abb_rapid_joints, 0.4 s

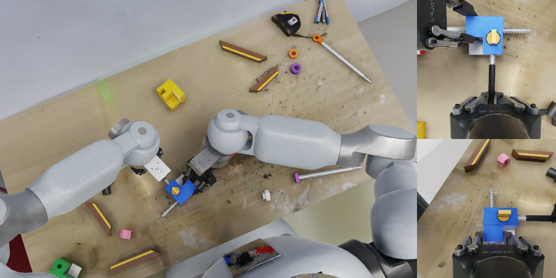R joints -42 62 -33 95 -18 -26 -66, 279 41 42, -17 47 -87, 94 34 0, 36. L joints -5 -56 85 -95 19 3 59, 385 111 47, 0 0 -100, -35 94 0, 13. Camera 145 41 1239, 20 -9 -98, -42 -91 0
T_ROB_R: MoveAbsJ [-41.6,61.8,-33.1,95.3,-18.4,-25.6,-65.8], vmax, fine, tool0;
T_ROB_R: g_MoveTo 36.1;
T_ROB_L: MoveAbsJ [-5.3,-56.2,84.6,-94.8,18.6,3.1,59.4], vmax, fine, tool0;
T_ROB_L: g_MoveTo 12.6;

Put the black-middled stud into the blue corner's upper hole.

T_ROB_R: g_MoveTo 0.0;
T_ROB_L: MoveAbsJ [-4.9,-56.1,84.8,-95.9,18.7,4.0,59.4], vmax, fine, tool0;
T_ROB_L: g_MoveTo 0.0;
